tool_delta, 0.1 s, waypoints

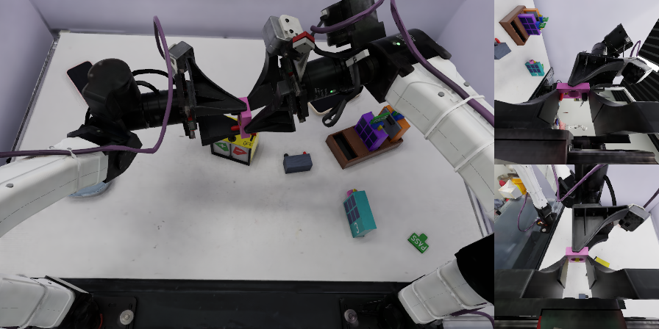R 16 419 293, -94 26 -20, -20 2 98, 38. L -2 425 297, 98 0 20, 0 -100 0, 62. Camera 698, 3 90 44, 100 -3 0

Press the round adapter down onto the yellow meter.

R501501499500501498462 L500498501500499500459
